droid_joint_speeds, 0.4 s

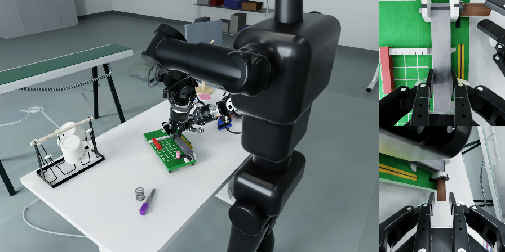R joints 42 -11 -5 82 30 -33 43, 416 -72 55, 82 26 -50, 56 -30 77, 29. L joints -92 -2 35 -74 28 -16 30, 372 25 56, 26 -13 -96, -46 -89 0, 27. Camera -257 801 704, 50 -69 -52, -81 -59 0

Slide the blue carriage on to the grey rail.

[0.06, -0.60, -0.03, 0.64, -0.29, -0.07, -0.46, 0.34, 0.00, 0.00, 0.00, 0.00, 0.00, 0.00, 0.00, 0.70]
